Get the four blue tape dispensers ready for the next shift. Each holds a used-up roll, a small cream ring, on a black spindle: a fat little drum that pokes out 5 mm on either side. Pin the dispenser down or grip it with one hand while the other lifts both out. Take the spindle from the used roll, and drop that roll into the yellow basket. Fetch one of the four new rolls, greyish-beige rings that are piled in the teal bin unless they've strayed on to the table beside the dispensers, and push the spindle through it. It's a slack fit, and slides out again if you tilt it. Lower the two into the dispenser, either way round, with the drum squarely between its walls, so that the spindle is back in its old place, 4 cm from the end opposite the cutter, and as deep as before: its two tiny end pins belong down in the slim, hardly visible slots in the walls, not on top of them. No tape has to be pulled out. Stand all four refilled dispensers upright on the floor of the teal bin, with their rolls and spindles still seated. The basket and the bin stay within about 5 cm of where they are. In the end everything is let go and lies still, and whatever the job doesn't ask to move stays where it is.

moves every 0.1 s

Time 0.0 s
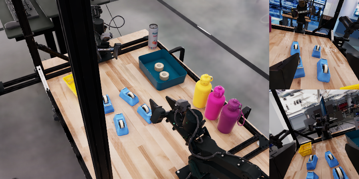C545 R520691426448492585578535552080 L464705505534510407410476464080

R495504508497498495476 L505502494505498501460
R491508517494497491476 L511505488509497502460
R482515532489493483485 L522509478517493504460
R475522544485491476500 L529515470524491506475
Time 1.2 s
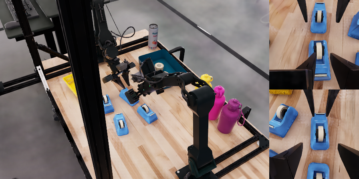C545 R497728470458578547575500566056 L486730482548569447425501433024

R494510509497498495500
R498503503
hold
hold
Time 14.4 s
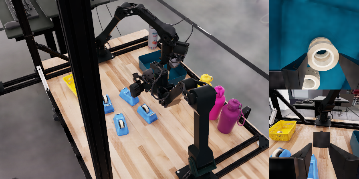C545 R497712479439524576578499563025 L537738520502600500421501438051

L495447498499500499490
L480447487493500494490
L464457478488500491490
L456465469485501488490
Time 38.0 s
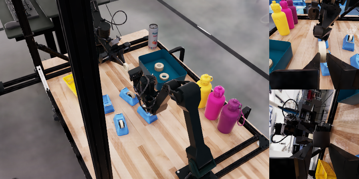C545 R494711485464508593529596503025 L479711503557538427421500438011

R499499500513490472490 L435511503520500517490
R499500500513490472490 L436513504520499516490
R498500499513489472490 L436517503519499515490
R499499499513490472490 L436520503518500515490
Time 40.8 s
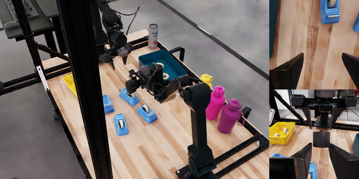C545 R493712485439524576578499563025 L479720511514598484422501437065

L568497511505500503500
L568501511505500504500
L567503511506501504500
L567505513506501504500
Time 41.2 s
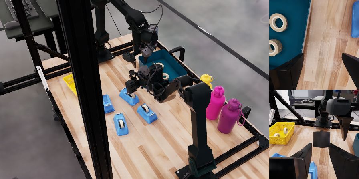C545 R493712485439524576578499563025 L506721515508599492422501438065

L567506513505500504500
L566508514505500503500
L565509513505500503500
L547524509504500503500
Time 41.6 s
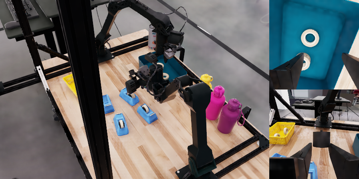C545 R493712485439524576578499563025 L532726519503600498421501438065

L530537506
L512538501
L505530500
L501516501
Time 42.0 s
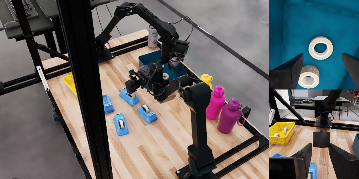C545 R493712485439524576578499563025 L537739520502600500422501438065

L500506501
hold
hold
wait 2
L501508500
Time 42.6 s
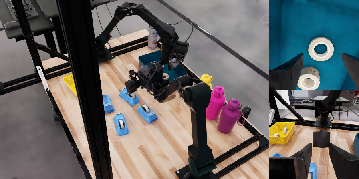C545 R493712485439524576578499563025 L537740520502600500422501438065

L501517501
L501520501
L500518501
L500510500501500500473
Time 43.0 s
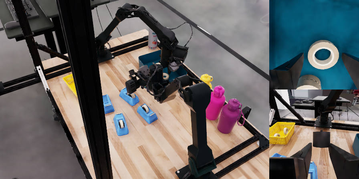C545 R493712485439524576578499563025 L537746521502600500422501438060

L500504500501500500473
L500500500500500500482
L500500500500500500488
L500501500500500500488
L500500500500500500488
L499488500
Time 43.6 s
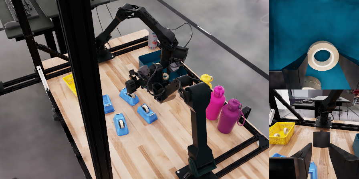C545 R493712485439524576578499563025 L537746520502600500421502438050

L499477500
L499456500
L498443499
L483443489494500496490
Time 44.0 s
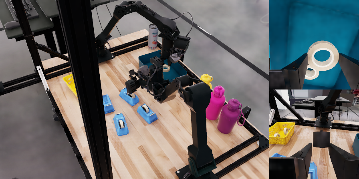C545 R493712485439524576578499563025 L536729520503600499421502438050

L467452480489500492490
L456463471485500488490
L451469467483500487490
L449472465483500486490
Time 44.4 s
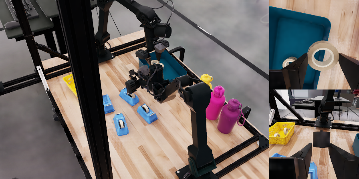C545 R493712485439524576578499563025 L518714509519596479422502438050

L449471466483500486490
L451474468484500487490
L453477469485500489490
L462487471488500492490
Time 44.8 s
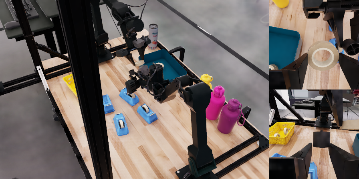C545 R493712485439524576578499563025 L499704496534585459422502438050

L468496474492500494490
L477503479495499496490
L482505482497499498490
L491503491
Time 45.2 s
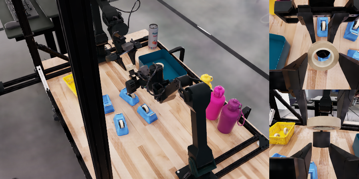C545 R493712485439524576578499563025 L490705488538580454422501437050

L497501497
hold
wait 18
L502499500
L502499500
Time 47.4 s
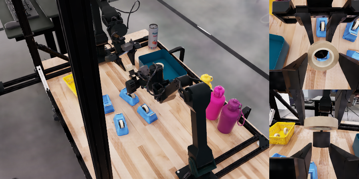C545 R493712485439524576578499563025 L490704488539580454422501437050

L503502500
L502504498
L502504497
L501504498
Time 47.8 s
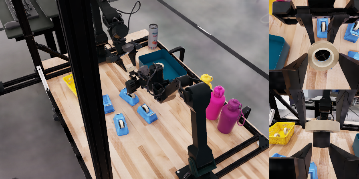C545 R493712485439524576578499563025 L491705487539580454423502437050

L501504499
L501505498
L502505498
L501504498
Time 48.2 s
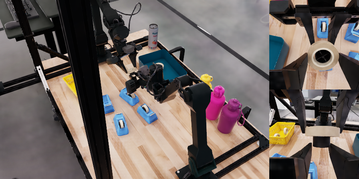C545 R493712485439524576578499563025 L491707486539580454423502437050

L501504498
L501505498
L502505498
L501504499
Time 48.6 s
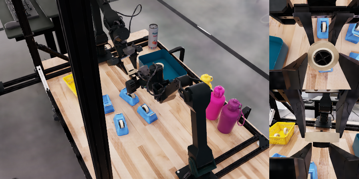C545 R493712485439524576578499563025 L492708486539580454423502437050

L500502500
hold
hold
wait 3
L500501500500500500516
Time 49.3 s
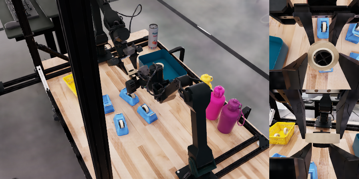C545 R493712485439524576578499563025 L492708485539580454422502437051

L500501500500500500516
L500500500500500500513
hold
hold
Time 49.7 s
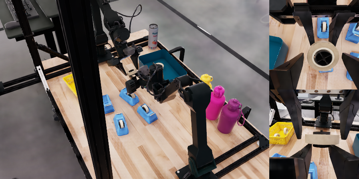C545 R493712485439524576578499563025 L492709486539580454422502437065

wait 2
L498497502
L496494505
L494491509498500498460
L492489512495500495460
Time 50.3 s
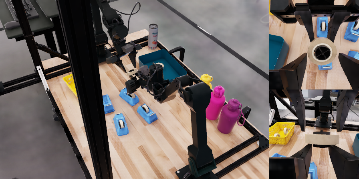C545 R493712485439524576578499563025 L490706488540578452422502437043

R500499500496502508490 L493495513489500491471
R500500500493505516490 L495500512484500487490
R500500500488509525490 L498503510482500486500
R500500500486511530490 L500504508482500485500
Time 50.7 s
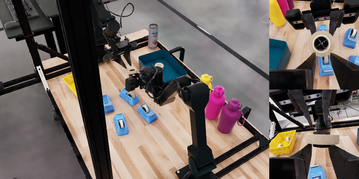C545 R493711485442518579581524554025 L488706492551559437422501437025

R500501500485512534490 L502505505482500485500
R501501500485512534490 L504507503482500485500
R502500500485512534490 L504506502484501487500
R501500499485512534490 L504505501486500489500
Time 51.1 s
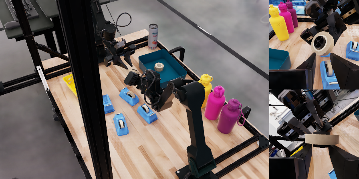C545 R493711485451509587566569530025 L490709494560532426422501437025

R501501500485512534490 L503504500490500492500
R501501500484512533490 L502503500493500494500
R501501500484512533490 L502502501497500497500
R500501500485512533490
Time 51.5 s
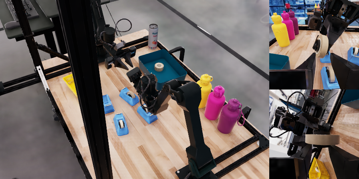C545 R494711485464508593530595503025 L491709494561521424422500437025

R500501500488510527490
R500500500491508521490
R501501500495504510490
R500500500499501503490
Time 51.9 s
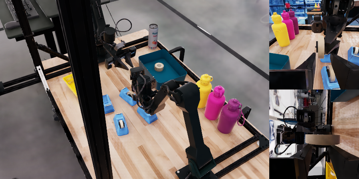C545 R494712485472510595506599491025 L491710494561521424422501437025

hold
hold
hold
hold
L504501495499502501500
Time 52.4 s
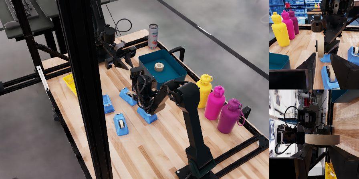C545 R494711485472510596507599492025 L491710494561522424422500437025

L508502491499504501500
L510501490499503500500
L508501490
L504500494500501500481
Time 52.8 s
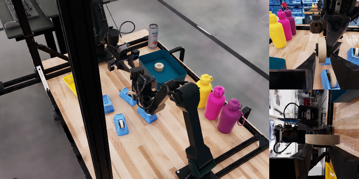C545 R494711485472510596507599492025 L494711490558521422420499440020

L502500498500501500481
L500500500500500500490
L500500499500500500494
L500500500500500500494
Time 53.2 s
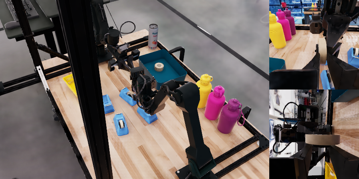C545 R494712485472510595507599491025 L494711490558521421420499441012

L500499500499500500494
hold
hold
hold
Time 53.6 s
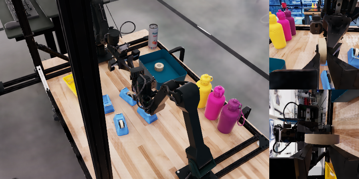C545 R494712485472510595507599491025 L494711490558521421420499440012

hold
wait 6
R500500500500500500515
R501500500500500500515
R500500500500500500512
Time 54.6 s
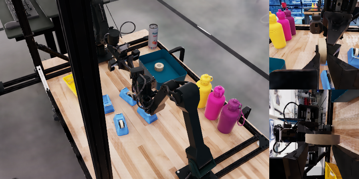C545 R494712485472510595507599492037 L494711490558521421420499440012

hold
hold
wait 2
R503499491500499499500
R506498482500499498500
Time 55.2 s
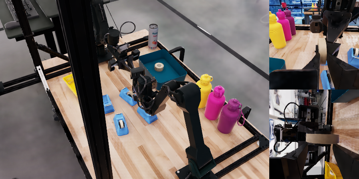C545 R495711483472510595508599491039 L494711490558521421420499440012

R509490477502493484512
R511483477504487471512
R513481476505483461508 L492502496505502503490
R512482476505482459500 L485506492510504505490
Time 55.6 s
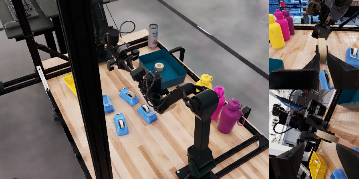C545 R499704474460520589547588501051 L492711489556526421418500442012

R512490477506482458500 L474510488516507509490
R513497478506482458500 L467512486520508511490
R513510478506482459500 L462515484521509512490
R513518478506482459500 L462517484521509512490
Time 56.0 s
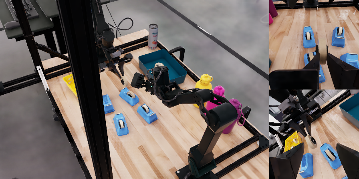C545 R504704465454539580584548525051 L479717483541554426412502452012

R513526478505482459500 L464517484518508511490
R513530479505482460500 L465519485517507510490
R510525484504487470500 L467519486515506508490
R507518489503491479500 L467519486513506508490
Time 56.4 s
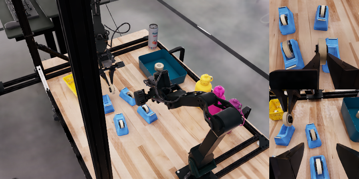C545 R508714457459556572588504547051 L465724477526574438408500462012

R503508494501496491500 L473516489510504506490
R501502498 L479513491509503505490
L488507495505502503490
L496502498
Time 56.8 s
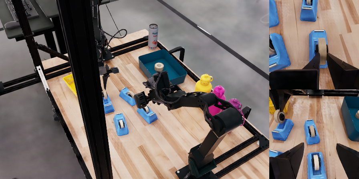C545 R509715456460557572587499549051 L458728474519581445406499465012

hold
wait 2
L501501501
L502503501501500499490
L501504500
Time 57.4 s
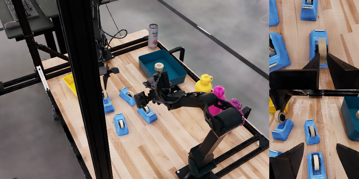C545 R509715456460557572587499549051 L458729475520581445406499465012

L501504500
L501505500
L500504500
L500503500
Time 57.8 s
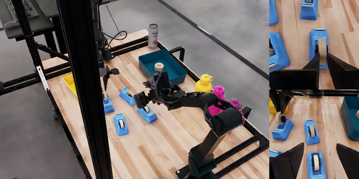C545 R509715456460557572587499549051 L458731475520581445406499465012

L500504500
L500506500
L500504500
L500503500
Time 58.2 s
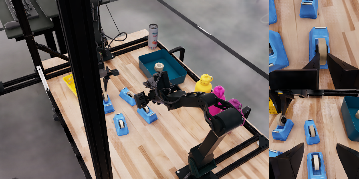C545 R509715456460557572587499549051 L458732475520581445406499465012

L500504500
L500505500
L500504500
L500504500
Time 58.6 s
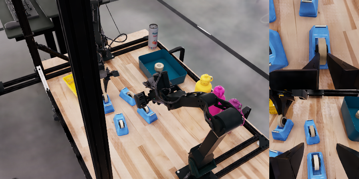C545 R509715456460557572587499549051 L458734475520581445406499465012

L500504500
L500504499
L500504500
L501504500
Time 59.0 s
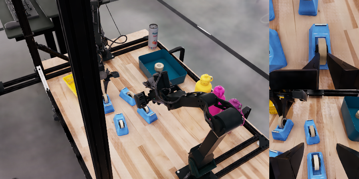C545 R509715456460557572587499549051 L458736475520581445406499465012

L500505500
L500505499
L500503500
hold
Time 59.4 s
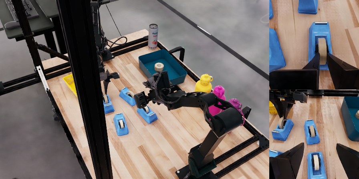C545 R509715456460557572587499549051 L458737475520581445406499465012

hold
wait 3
R494501492500501500500 L500501500500500500514
R488501484500503500500 L500500499500500500510
R477505468499506500500 L499489502500500500508
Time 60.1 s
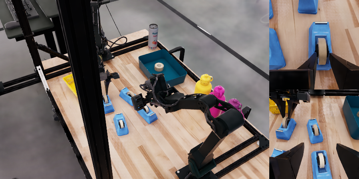C545 R505715452462557573588499547051 L458737475520581445406499465022

R470507458499509501500 L499478504
R466517453499510501500 L511474483497501499500
R466525453499510501500 L524478462494502497500
R469532457499509500500 L533486447492503496500
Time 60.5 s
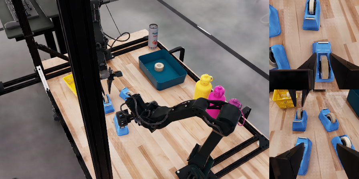C545 R492722433471557577594499535051 L464728465521578441406500466022

R472535461499507500500 L534494442493504496500
R480527473500505500500 L534502442493504497500
R486519481500504501500 L533508445493504497500
R493509492 L524510458494503498500
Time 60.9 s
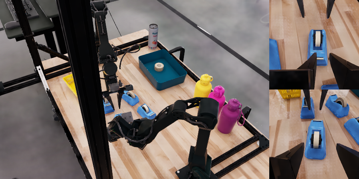C545 R484731423476557579596500529051 L476730443521572433404501471022

R498503497 L516507471496502498500
L508503486
L503501496
hold
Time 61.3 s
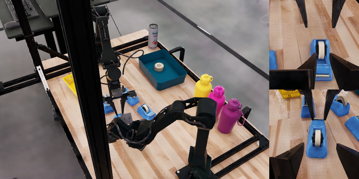C545 R484732423477557579596500528051 L479732438521570431404501472022

hold
R498508505 L500507497
R495515510 L500514495500502500500
R495519511500501499500 L501513493
R495520509 L502511492
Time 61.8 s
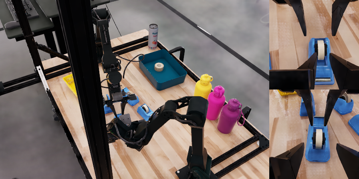C545 R483738426478557579596499528051 L479736436519570431403501474022

R497517506 L502506494500500500494
R498514504 L501503496500500500494
R499508501500500500478 L501501497
R500504500500500500478 L501501497
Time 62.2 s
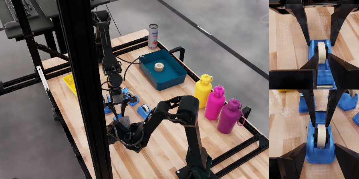C545 R482742428478557579596499528043 L480738435519570431403501474016

R500501500500500500486 L500501498500500500489
R501501500500500500487 L500500499500500500489
R501500500500500500487 L500499499500500500495
L501500500500500500495
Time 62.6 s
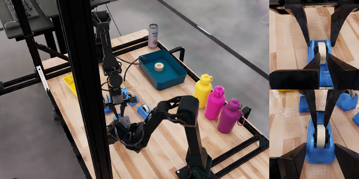C545 R482742428478557579596499528043 L480738434519570431403501474011

L501500500500500500495
L500493501
L500486501
L502475502499499500490
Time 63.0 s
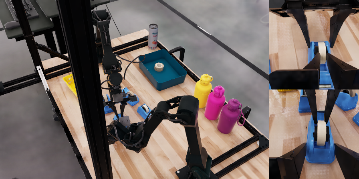C545 R482742428478557579596499528043 L480736435519570431403501474011

L501469503
R500501500499500500514 L505471520494496497490
R500501499499500500513 L510477538490492495490
R501488498500500500510 L513483548488489493490
